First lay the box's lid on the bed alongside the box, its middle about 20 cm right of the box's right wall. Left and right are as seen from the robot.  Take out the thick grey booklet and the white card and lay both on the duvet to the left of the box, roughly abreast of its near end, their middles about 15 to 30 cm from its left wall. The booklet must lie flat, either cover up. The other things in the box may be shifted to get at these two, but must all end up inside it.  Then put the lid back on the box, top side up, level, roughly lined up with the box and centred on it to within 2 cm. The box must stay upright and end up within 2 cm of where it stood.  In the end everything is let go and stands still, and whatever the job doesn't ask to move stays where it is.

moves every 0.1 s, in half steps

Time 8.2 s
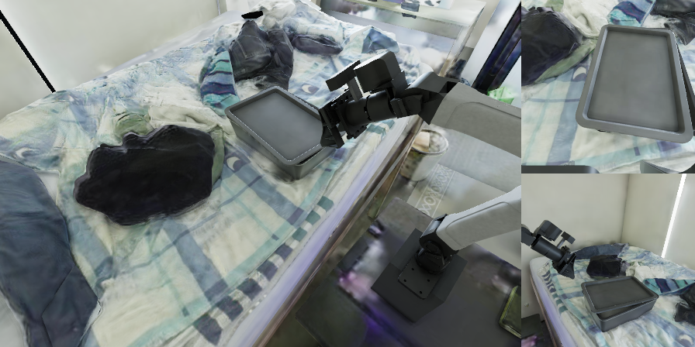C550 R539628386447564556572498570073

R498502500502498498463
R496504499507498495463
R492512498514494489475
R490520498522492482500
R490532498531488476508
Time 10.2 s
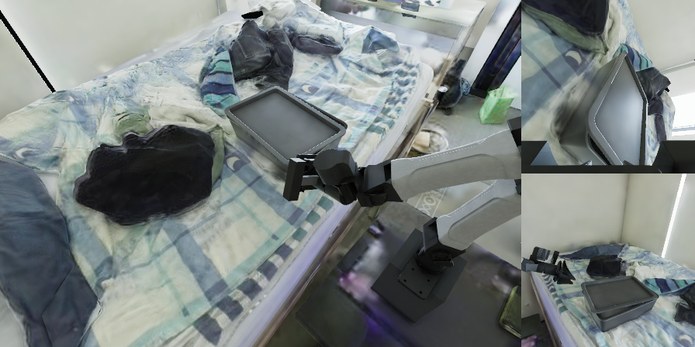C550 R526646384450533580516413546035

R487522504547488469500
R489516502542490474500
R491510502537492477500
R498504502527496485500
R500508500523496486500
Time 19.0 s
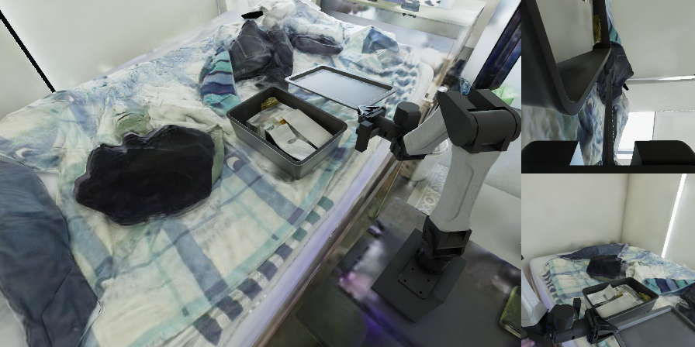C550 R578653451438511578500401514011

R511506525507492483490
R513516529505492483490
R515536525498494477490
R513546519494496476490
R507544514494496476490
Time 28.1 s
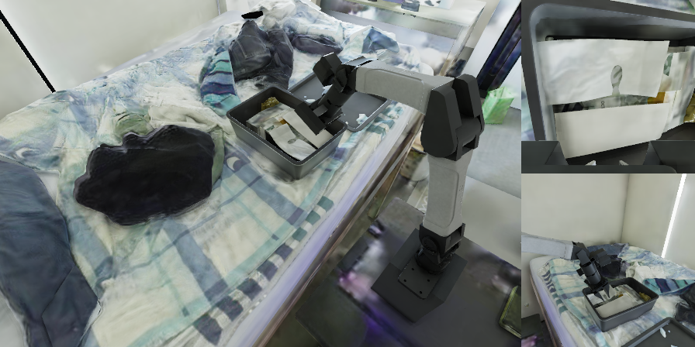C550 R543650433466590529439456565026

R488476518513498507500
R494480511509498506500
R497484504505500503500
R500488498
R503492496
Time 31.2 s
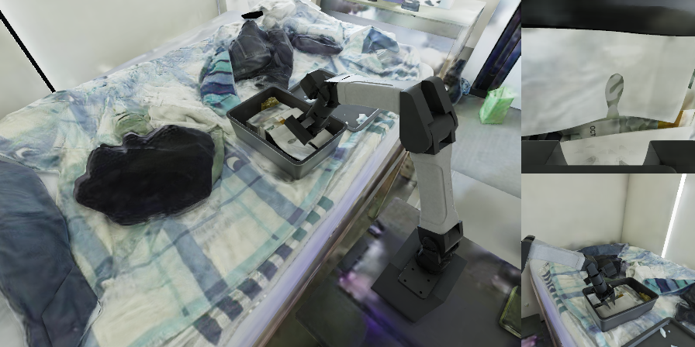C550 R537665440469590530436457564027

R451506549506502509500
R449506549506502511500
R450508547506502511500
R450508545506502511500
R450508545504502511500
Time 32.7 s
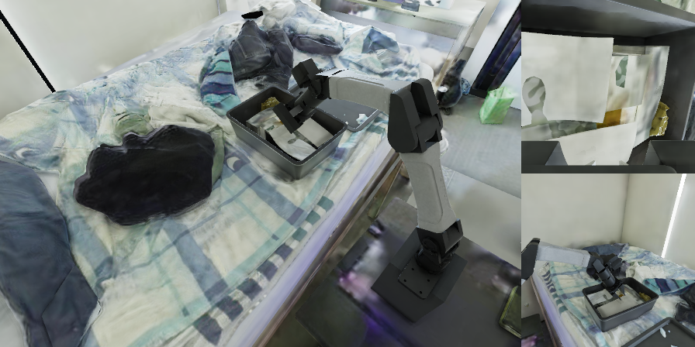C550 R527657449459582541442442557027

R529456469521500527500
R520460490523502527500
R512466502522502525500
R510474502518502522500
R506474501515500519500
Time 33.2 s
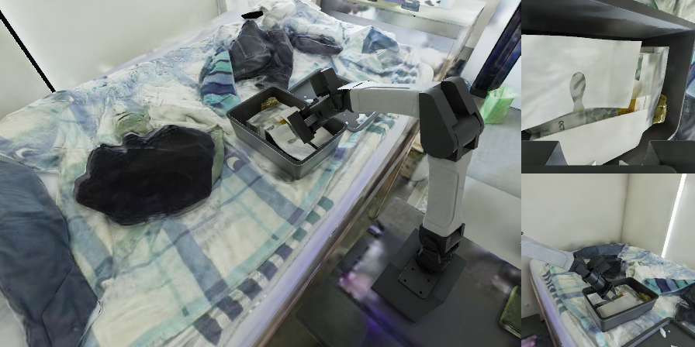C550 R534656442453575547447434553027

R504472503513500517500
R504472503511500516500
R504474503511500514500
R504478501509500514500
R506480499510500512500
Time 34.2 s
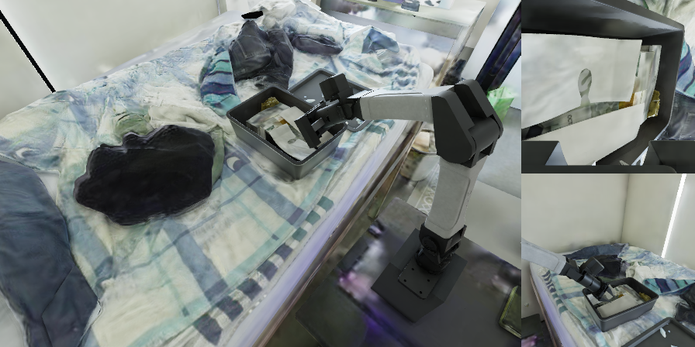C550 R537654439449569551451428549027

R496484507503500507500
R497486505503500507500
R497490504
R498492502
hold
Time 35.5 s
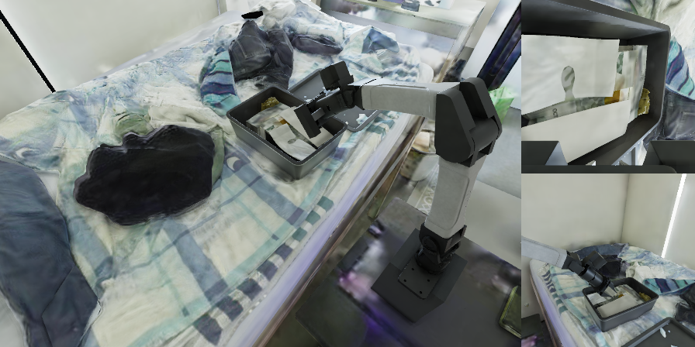C550 R536647441449571549451429551027

R529566475452500452500
R536594462451500449500
R539604457452498452500
R537606456463498462500
R530600463471496470500
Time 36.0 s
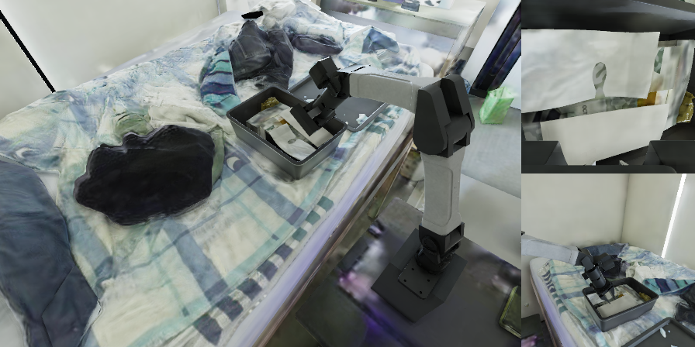C550 R540656438464588532441452565027

R521584476482496478500
R514578482487496481500
R511576488489496484500
R505572495493496486500
R493560507496496489500
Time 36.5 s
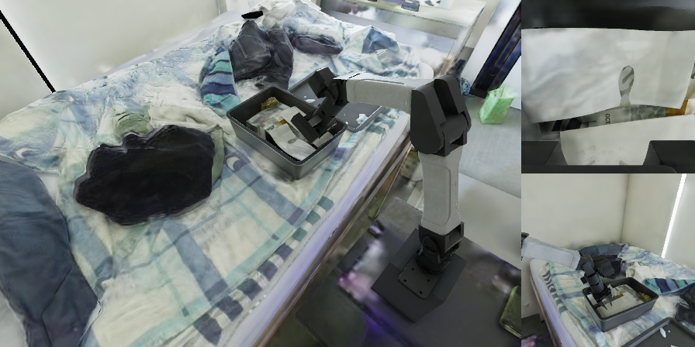C550 R542663436468591527439458567027

R485550515500496492500
R473540525503496495500
R463528533505496497500
R455518542508496502500
R453522542508496502500
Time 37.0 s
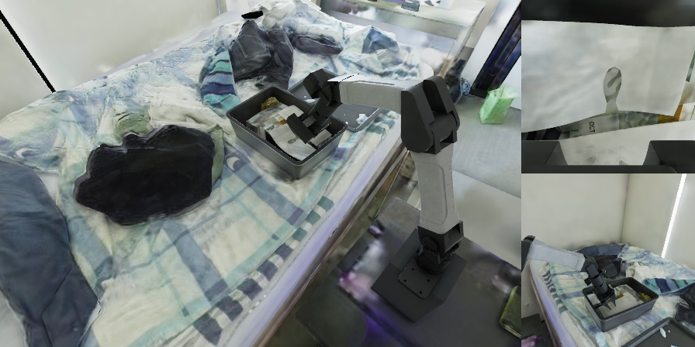C550 R538665441467590530439456565027

R456524536506498501500
R454526536504498501500
R452528537504498501500
R455528534504498501500
R467532522
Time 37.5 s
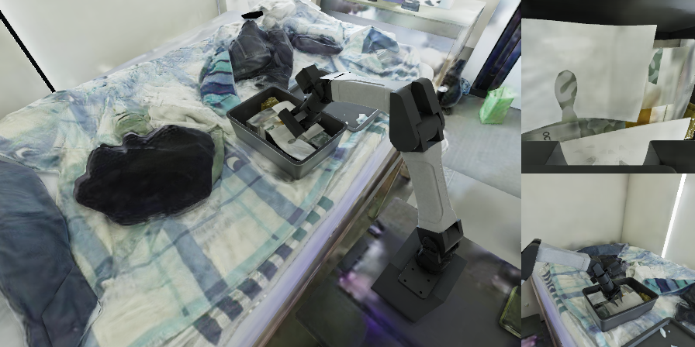C550 R531664448463586535440450562027

R472532517500498498500
R475532515
R473530515498498498500
R476532509
R478528508496498497500
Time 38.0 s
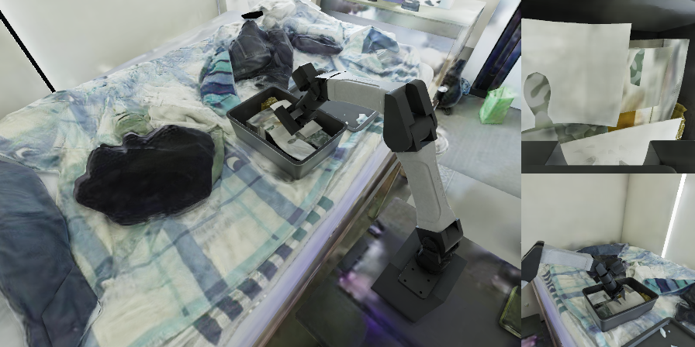C550 R528663452462585537441447561027

R478522510
R480524506
R486530499495498495500
R492540490491498494500
R494544487491498492500
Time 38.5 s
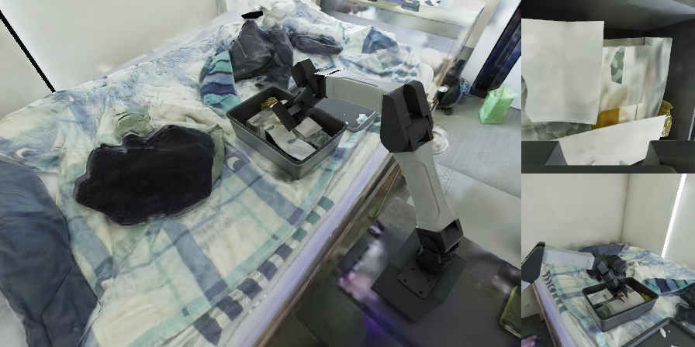C550 R526660454460583539442444560027

R494544487491498492500
R494544489491498492500
R496542489491500492500
R500532492493500495500
R503522495495500497500
R501522494495500497500
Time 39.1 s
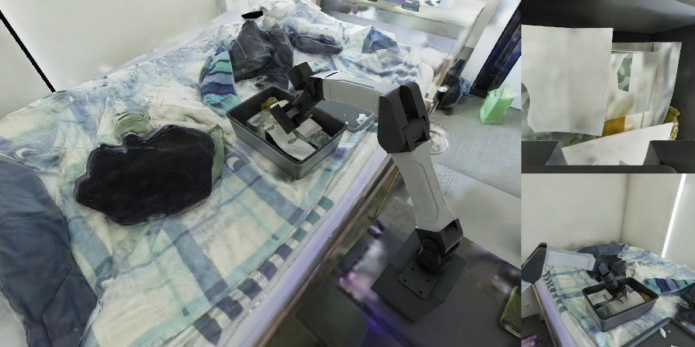C550 R525663454461584538441446560027

R501522494495500497500
R501520494
R501520494
R503520495
R501520494
R501520494
R501520494
R501520494
R501520494
R501520494
R501524496
R501528496
R496530501
R490532508498500500500
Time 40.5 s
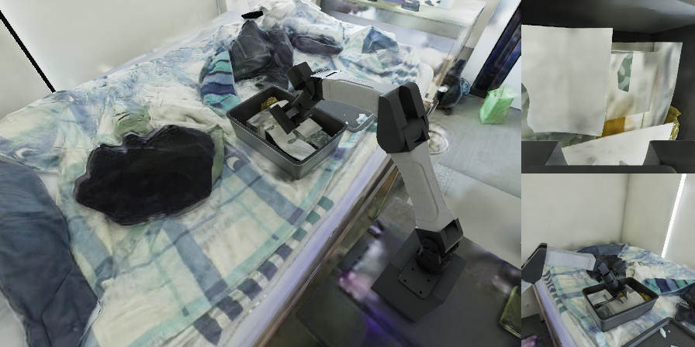C550 R525663454462584538441447561027

R483530513
R476530518500498502500
R469530520
R467530520499498504500
R473532511
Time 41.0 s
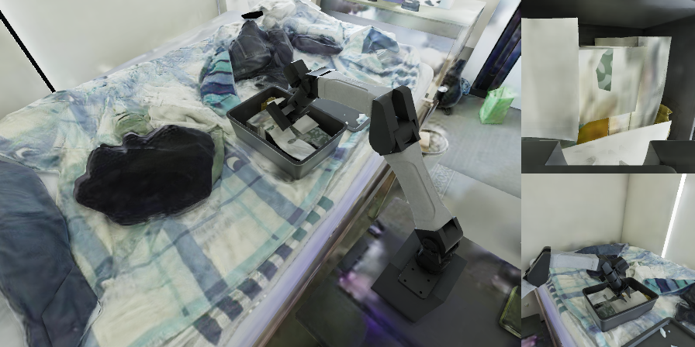C550 R522662458462583540442445560027

R476530506497496504500
R477528504499496506500
R475526505499496506500
R470520508502496509500
R467514512504494511500
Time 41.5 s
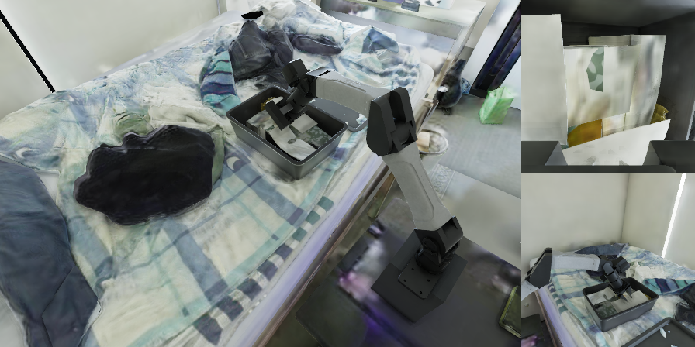C550 R521662460462583541443444560027

R470516508502494509500
R470516506502494509500
R473516505502494509500
R475516503500494508500
R475518501500494508500
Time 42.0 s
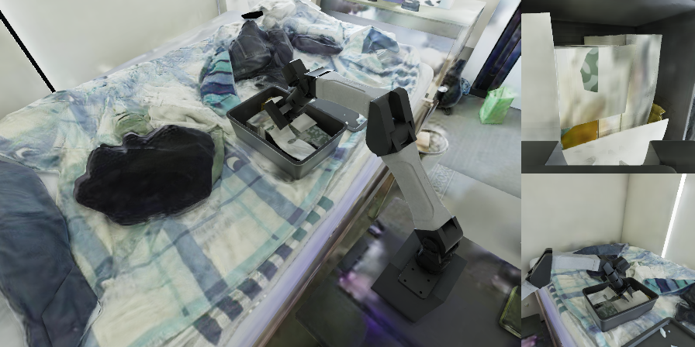C550 R521662461461582543444442559027

R475518501500494508500
R476518499501494506500
R478518500499494506500
R478518498499494506500
R478518498499494506500
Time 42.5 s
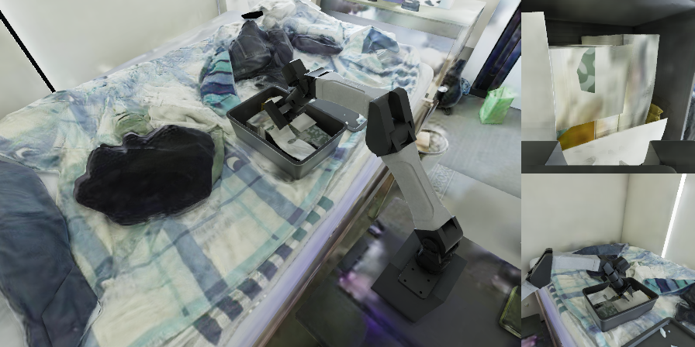C550 R520662461461581543444442559027

R480518496499494506500
R480520496497494505500
R480520496497494505500
R481518494497494505500
R481520494497494505500
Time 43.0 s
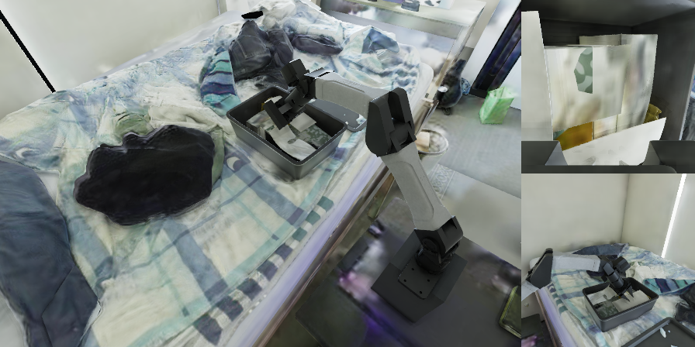C550 R520662461460581544444441558027

R483520495497494505500
R483520493497494504500
R484520491495494503500
R485520491495494503500
R486520489495494503500
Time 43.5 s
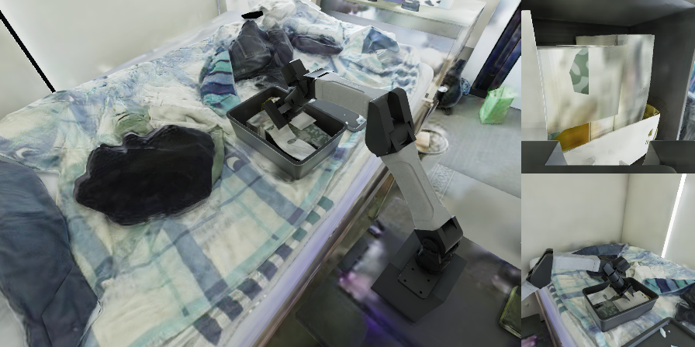C550 R519662462459580545445440557027

R488520489493494503500
R488520487494494501500
R490520488494494501500
R491520486494494501500
R491520486494496501500
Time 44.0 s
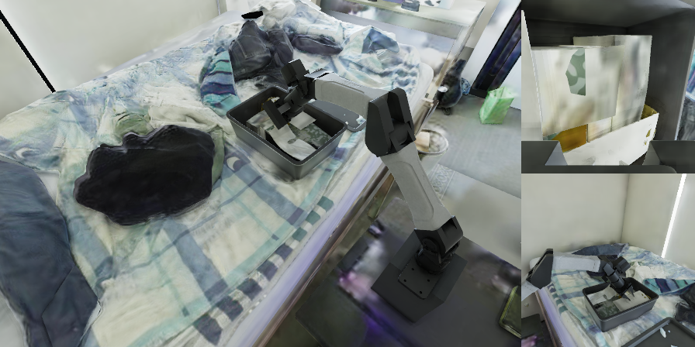C550 R519662463458579545445439557027

R493520486492496500500
R493520484492496500500
R495522485492496498500
R495522485492496498500
R495522483492496498500
R497522483492496498500
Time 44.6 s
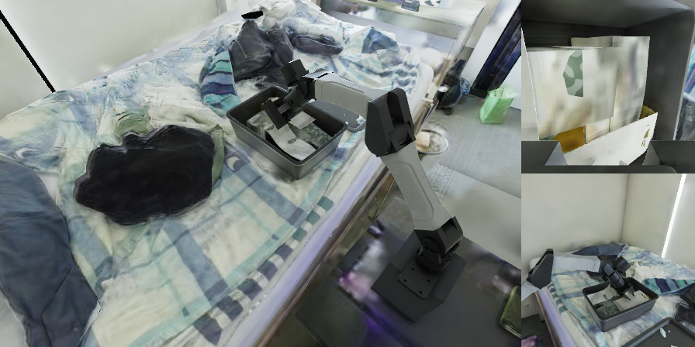C550 R518662463458578545445438556027

R497522483492496498500
R497522483490496498500
R499522484490496498500
R500522482491496496500
R500522482491496496500
R501516484492496498500
R503512484492498498500
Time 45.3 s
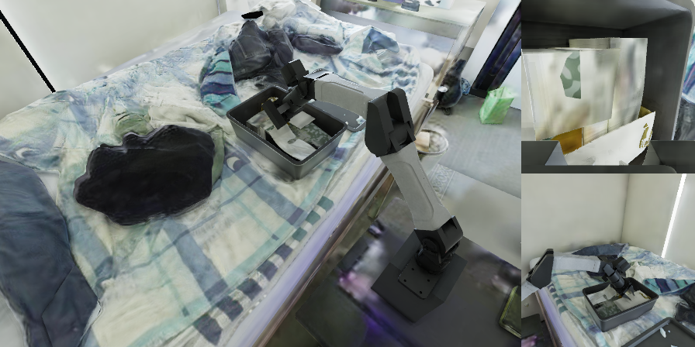C550 R517662463457578546446437556027

R504498489494498501500
R508482491498498502500
R508460491501498504500
R507438493502498509500
R515420487506498511500
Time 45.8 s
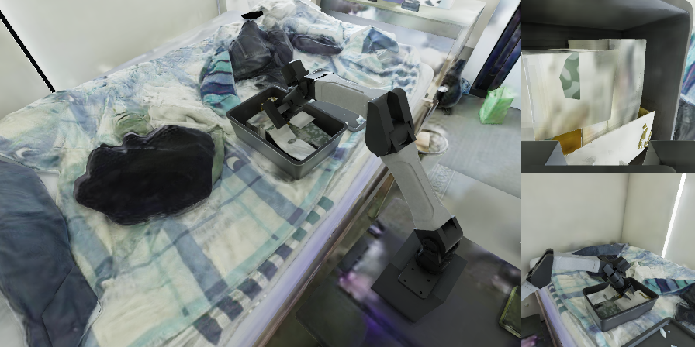C550 R517661463455577545446437555027

R522402480510498512500
R543404460512498513500
R561406451514500511500
R560404467518504512500
R558404477524504513500
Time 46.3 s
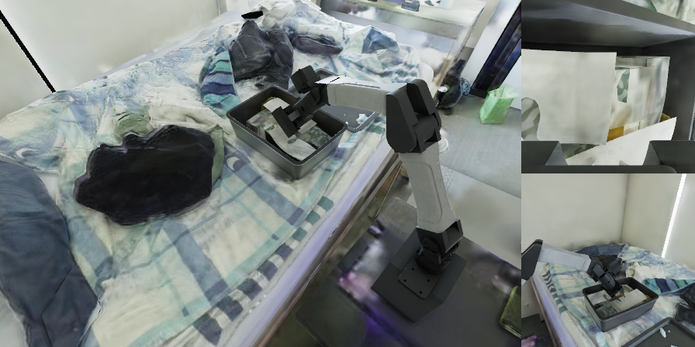C550 R523663450453579538445439557027

R559404489531506516500
R564408488531508516500
R550406504530508514500
R540404516532508514500
R537406520532508514500
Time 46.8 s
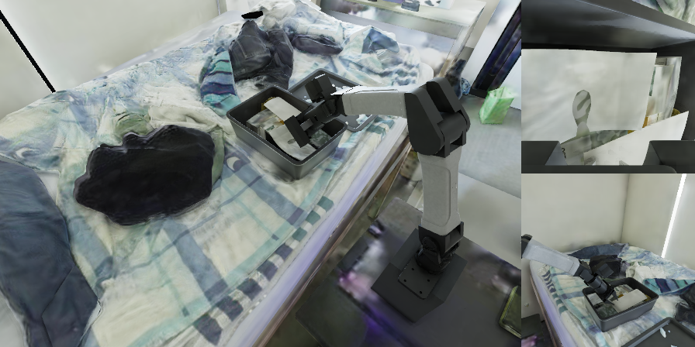C550 R530664442450577540447436556027

R542408514532508513500
R542410514528508512500
R537410518529508510500
R532404525530508512500
R532406523529508510500
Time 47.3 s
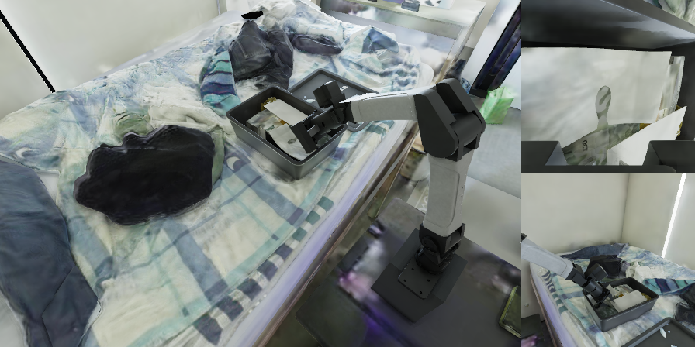C550 R534665439447574542449433554026

R532406523529510510500
R532408523529510510500
R530408524527510509500
R527406528525510509500
R522406531525510507500
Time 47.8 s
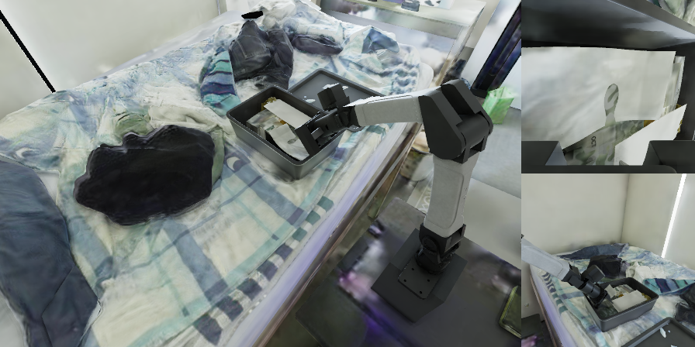C550 R535665437446572543450431552026

R522406531525510507500
R522406531525510507500
R522406531525510507500
R520408533525510507500
R511416527523506507500
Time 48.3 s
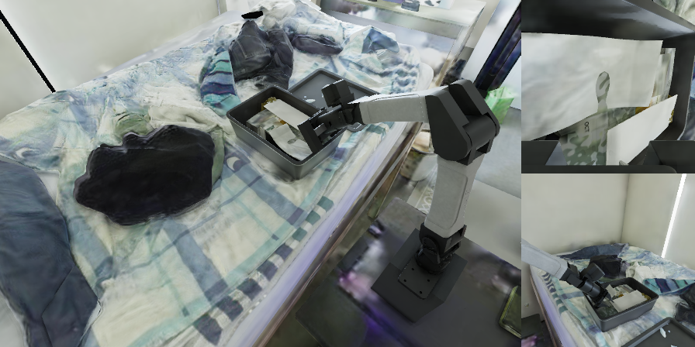C550 R538660439446570547452429551026

R502438521517504505500
R495462515511502504500
R494480511507500504500
R494488509
R495492507
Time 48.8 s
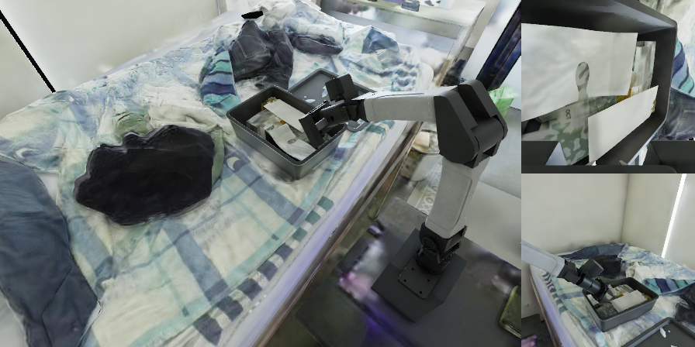C550 R539654440446566552454425548026

R495494503
R498498502
R498500500
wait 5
R500514498496500497500
R498526498495500495500
R498536498493500493500
R496546497491500492500
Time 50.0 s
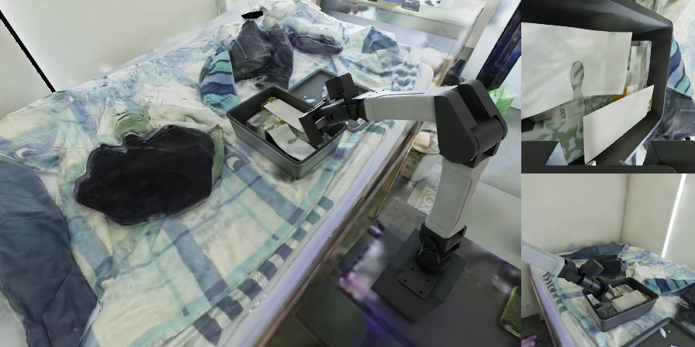C550 R538653441445565553455424547026

R496552497489500492500
R499554496489500492500
R498550498491500492500
R498546498493500493500
R496546499493500493500
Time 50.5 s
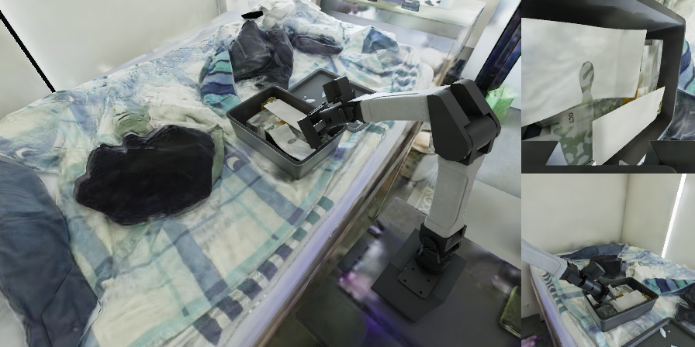C550 R538658442447568551453426549026

R496546499493500493500
R496540499495500495500
R494530499495500495500
R494524499
R494524499
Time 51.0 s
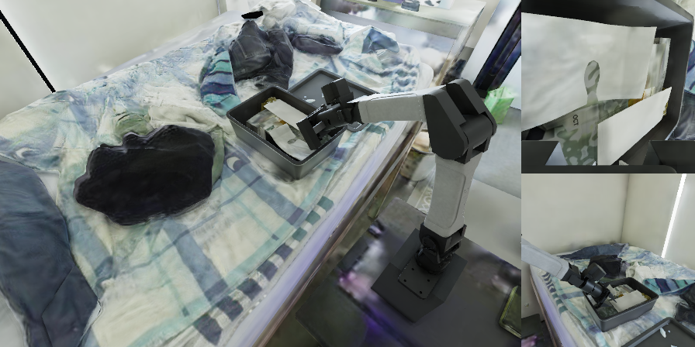C550 R538660442448569551453427550026

R495526495
R495530495495498495500
R497526495
R499516496
R500506498
